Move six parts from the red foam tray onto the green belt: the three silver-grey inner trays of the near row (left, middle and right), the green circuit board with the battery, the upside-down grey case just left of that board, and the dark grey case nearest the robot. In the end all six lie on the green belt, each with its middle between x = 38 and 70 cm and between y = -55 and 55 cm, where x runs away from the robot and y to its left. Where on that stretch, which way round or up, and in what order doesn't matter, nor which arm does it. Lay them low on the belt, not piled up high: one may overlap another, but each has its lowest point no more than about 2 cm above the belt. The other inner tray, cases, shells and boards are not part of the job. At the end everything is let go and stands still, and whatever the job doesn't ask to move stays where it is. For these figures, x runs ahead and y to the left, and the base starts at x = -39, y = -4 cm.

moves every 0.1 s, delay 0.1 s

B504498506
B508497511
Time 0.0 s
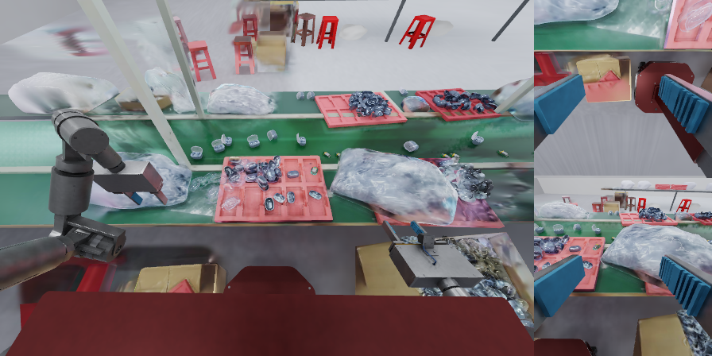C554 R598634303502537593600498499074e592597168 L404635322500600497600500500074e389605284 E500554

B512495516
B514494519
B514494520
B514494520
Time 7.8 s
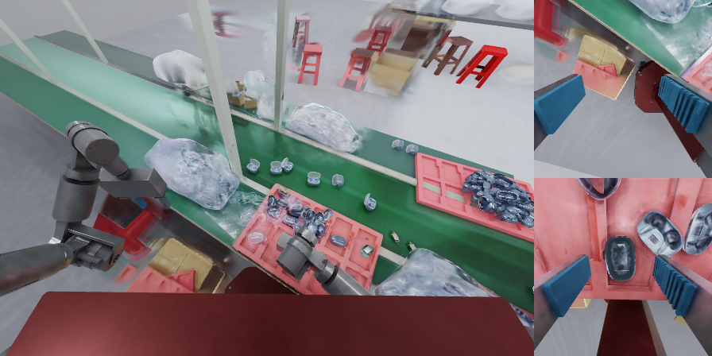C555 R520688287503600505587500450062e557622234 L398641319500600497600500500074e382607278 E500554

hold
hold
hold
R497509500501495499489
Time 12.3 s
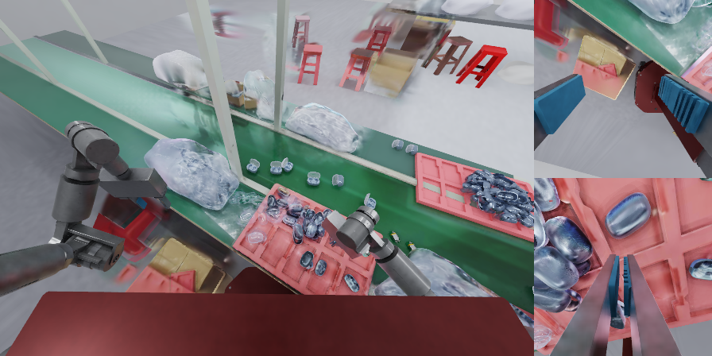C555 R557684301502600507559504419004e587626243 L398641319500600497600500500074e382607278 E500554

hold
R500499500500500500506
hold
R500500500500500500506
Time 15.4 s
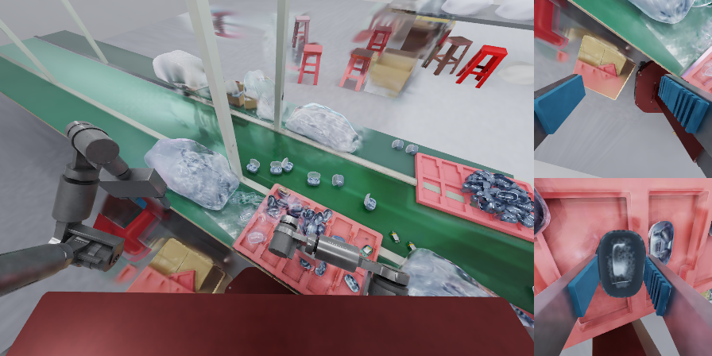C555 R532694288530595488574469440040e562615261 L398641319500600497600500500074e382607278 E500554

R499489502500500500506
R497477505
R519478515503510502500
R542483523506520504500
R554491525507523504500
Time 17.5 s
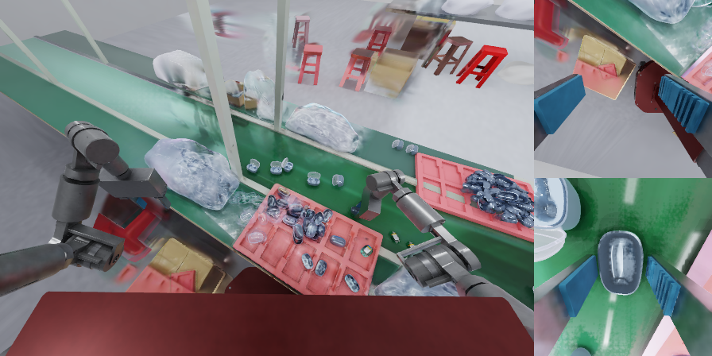C555 R600699341501600508462508408051e600611271 L398641319500600497600500500074e382607278 E500554

hold
hold
hold
R497484496500501500500
R495468493500503499500
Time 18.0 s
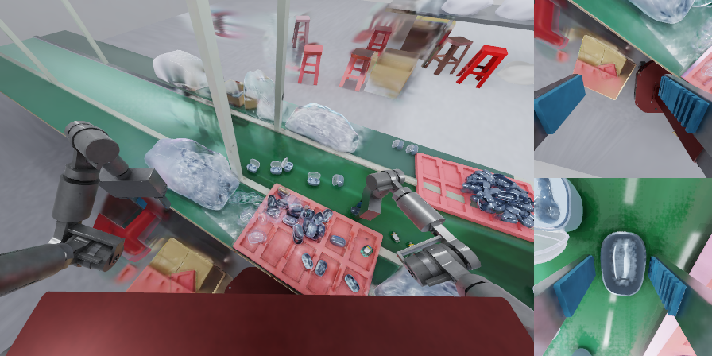C555 R599696340501600508461507408053e600612270 L398641319500600497600500500074e382607278 E500554

R484470476499509496500
R469473463499514495500
R461484456499515495500
R460492455499516494500
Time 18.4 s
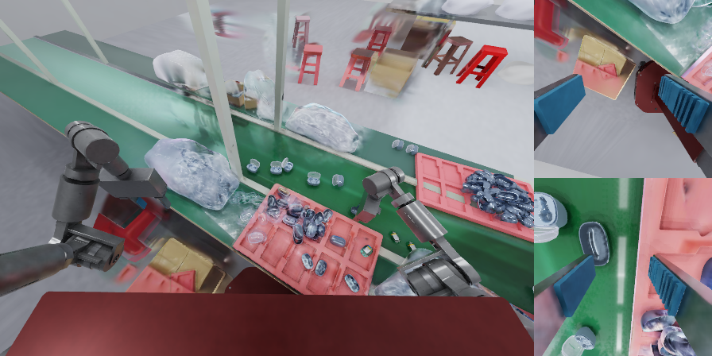C555 R588684327509599506445510417053e596618262 L398641319500600497600500500074e382607278 E500554

R457497454499516494500
R456500455499515495500
R454500456499515495495e457509476
R453500458499516495495e455504479
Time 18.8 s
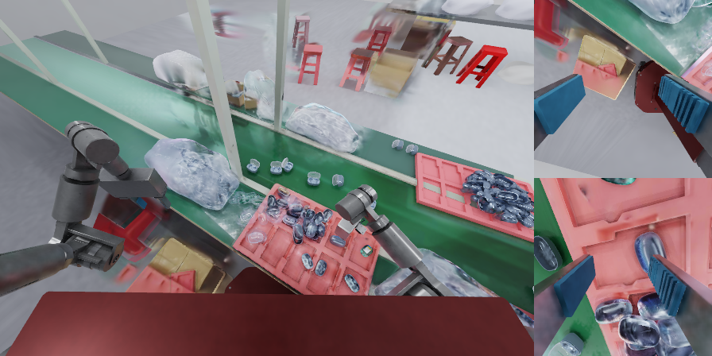C555 R572684310517598502429514431051e584623254 L398641319500600497600500500074e382607278 E500554

R451499462499516495500
R448499464498515495500
R444500471498515495500
R441500477499516495500
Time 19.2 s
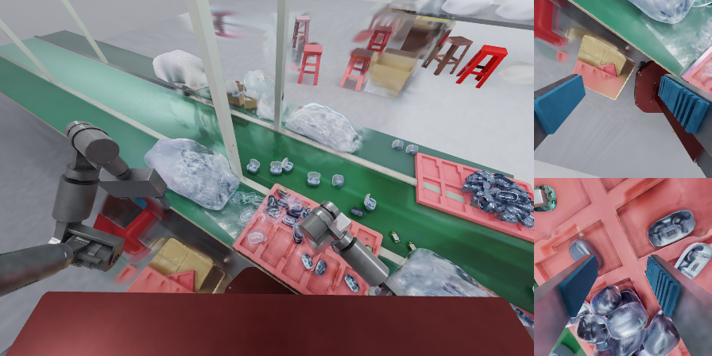C555 R547684293526596493414520454048e564621249 L398641319500600497600500500074e382607278 E500554

R450506482499514496500e483484524
R461513486499511496500
R484514494500505497500
R499511499
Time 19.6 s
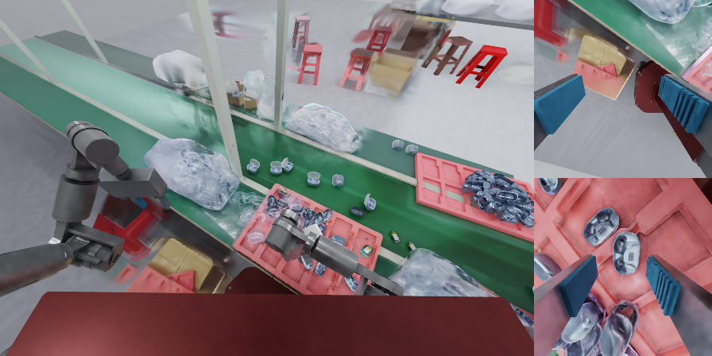C555 R531688287530595489409525468048e557616256 L398641319500600497600500500074e382607278 E500554

R502506499
Re505499505
Re504499506
hold
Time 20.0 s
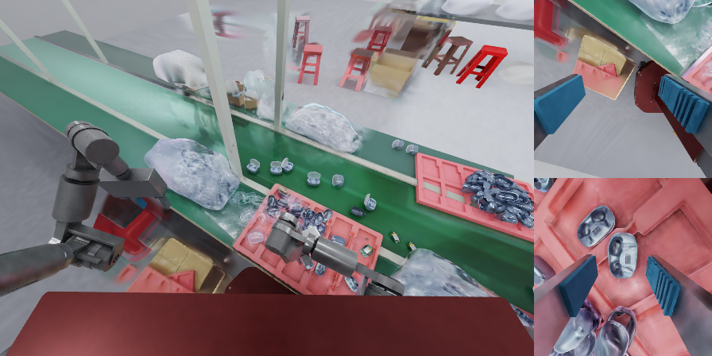C555 R532690287530595488409525468048e558616257 L398641319500600497600500500074e382607278 E500554

hold
hold
R501507499500502501500
R503515497501503502500
R504515497
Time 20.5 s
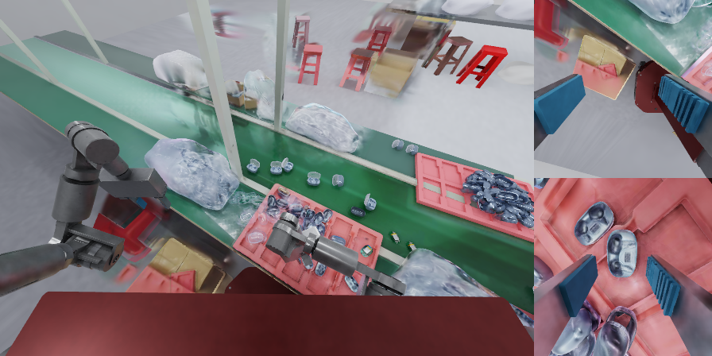C555 R532693286528595488408524470048e559616257 L398641319500600497600500500074e382607278 E500554

R505513498e508500504
R503509499e508499508
R503506499
R502503500500500500460
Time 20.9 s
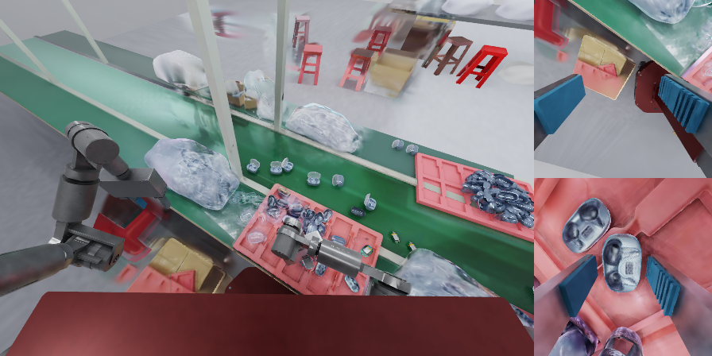C555 R534697286528595489407524470048e562617257 L398641319500600497600500500074e382607278 E500554

R500501500500500500460
R500500500500500500468
R500500500500500500468e502498505
R500500500500500500468e502498505
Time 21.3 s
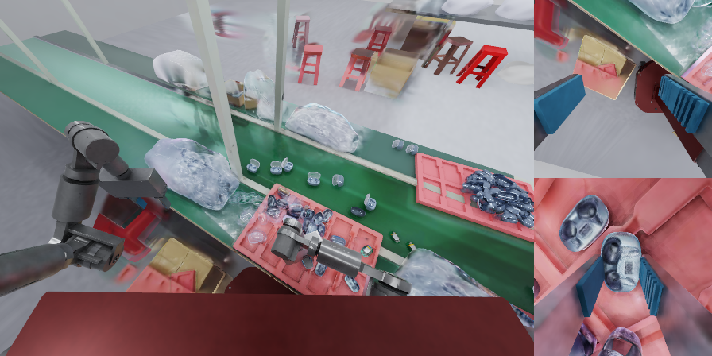C555 R533697286528595489407524470033e562617258 L398641319500600497600500500074e382607278 E500554

hold
hold
hold
R499487503500499500506
R499475505
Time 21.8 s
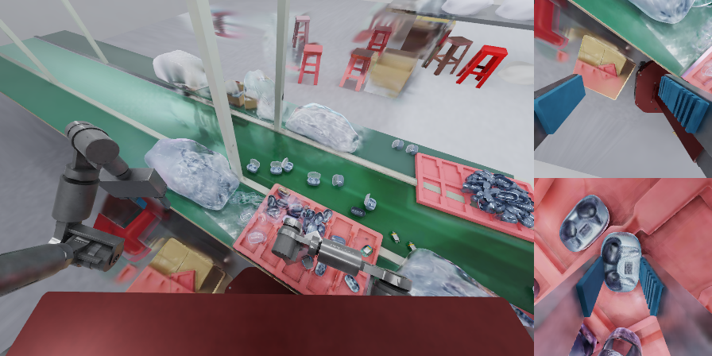C555 R534697286528595489408524470033e564617259 L398641319500600497600500500074e382607278 E500554

R522476517500496502500
R545482527500493505500
R556490530501492505500
R560496530501491505500
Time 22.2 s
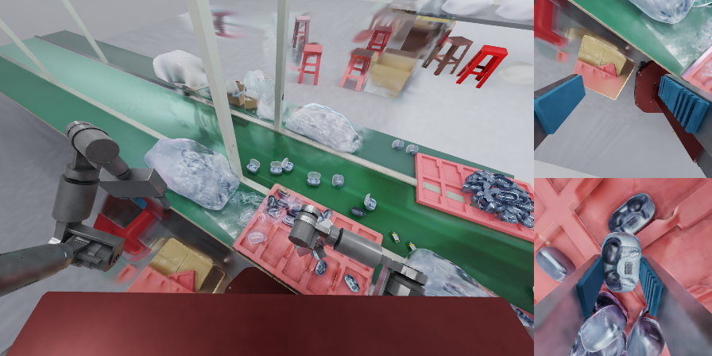C555 R549688296524597492410519461033e579618262 L398641319500600497600500500074e382607278 E500554

R561498530501492506500
R559499529501492506500
R561500528501492505500
R561500529501492505500
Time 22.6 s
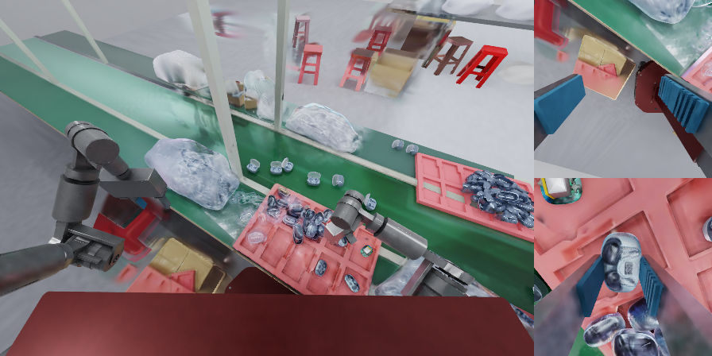C555 R571688306516598495414512450033e598617263 L398641319500600497600500500074e382607278 E500554

R561499529501492505500e535490496
R559499529501492505500e528490497
R559502529501492506500
R560503529501492506500
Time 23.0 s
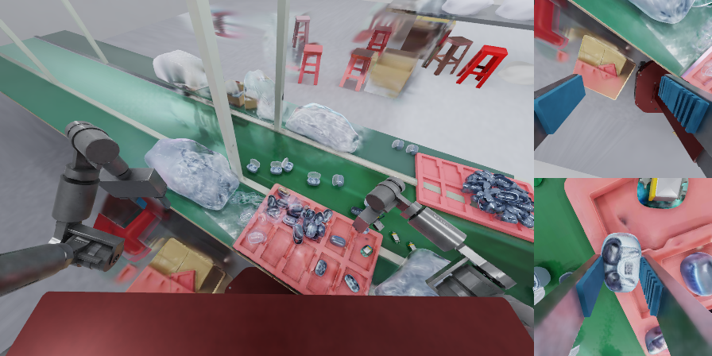C555 R596689319508600497421505438033e613612263 L398641319500600497600500500074e382607278 E500554

R552515525501492506500
R544525523501493506500
R524525513501497503500
R507522504
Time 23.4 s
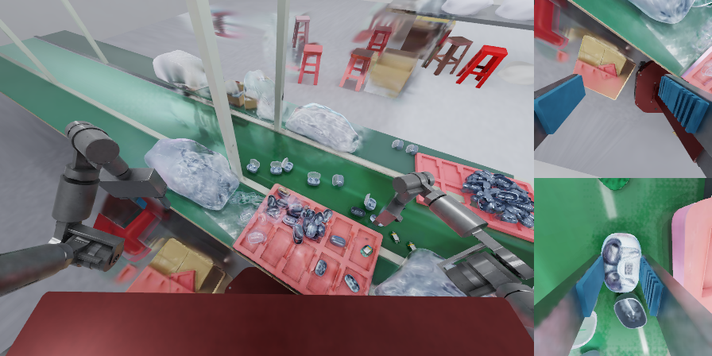C555 R618697329500600500428500430033e618606267 L398641319500600497600500500074e382607278 E500554

R499513500500499500514
R499502500500499500513
hold
hold
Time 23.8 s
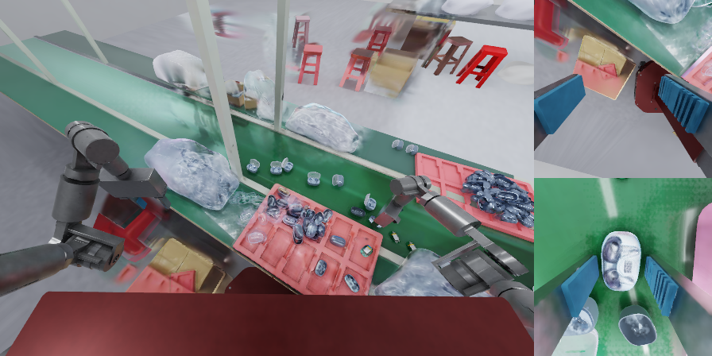C555 R618701329500600500429500430046e616606268 L398641319500600497600500500074e382607278 E500554

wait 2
R498485498
R496469496
R479467484500498500500
R464471473501496499500
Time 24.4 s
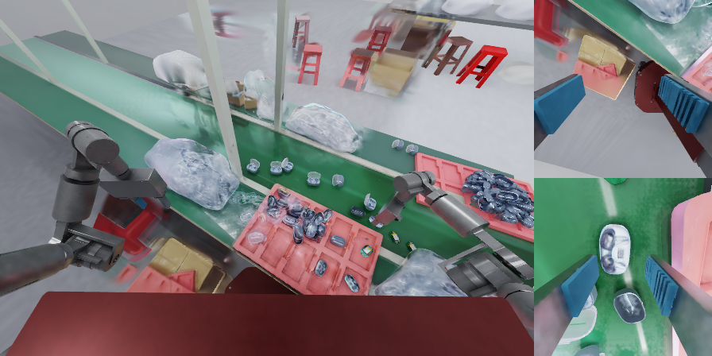C555 R613690327500600500429500429046e620607264 L398641319500600497600500500074e382607278 E500554

R458482467501495499507
R453490465501495499507
R451496464500496499510
R452500464500496499508e480520481
